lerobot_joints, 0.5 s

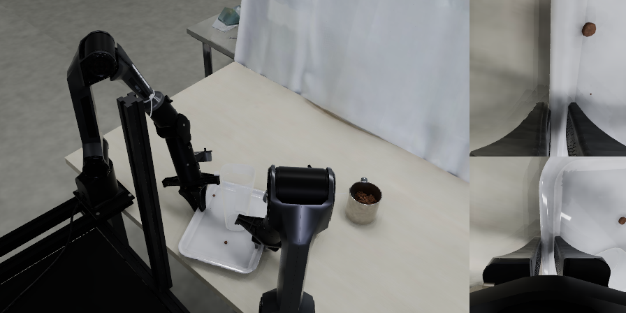R joints 25 93 -29 36 19 -16, 171 -98 26, 5 31 -95, -41 87 27, 13. L joints -33 94 -26 -59 29 -2, 147 99 30, -8 -44 -90, 40 -84 37, 12. Camera -374 -539 967, 52 51 -68, 70 -71 0
{"right_j1.pos": 25.1, "right_j2.pos": 93.3, "right_j3.pos": -29.5, "right_j4.pos": 35.9, "right_j5.pos": 19.0, "right_j6.pos": -15.7, "right_grip.pos": 13, "left_j1.pos": -32.7, "left_j2.pos": 94.4, "left_j3.pos": -26.5, "left_j4.pos": -59.3, "left_j5.pos": 28.7, "left_j6.pos": -1.8, "left_grip.pos": 12}

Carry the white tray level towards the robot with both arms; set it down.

{"right_j1.pos": 24.5, "right_j2.pos": 96.8, "right_j3.pos": -28.1, "right_j4.pos": 48.3, "right_j5.pos": 15.1, "right_j6.pos": -30.3, "right_grip.pos": 0, "left_j1.pos": -32.3, "left_j2.pos": 98.5, "left_j3.pos": -25.4, "left_j4.pos": -68.9, "left_j5.pos": 26.4, "left_j6.pos": 8.4, "left_grip.pos": 0}
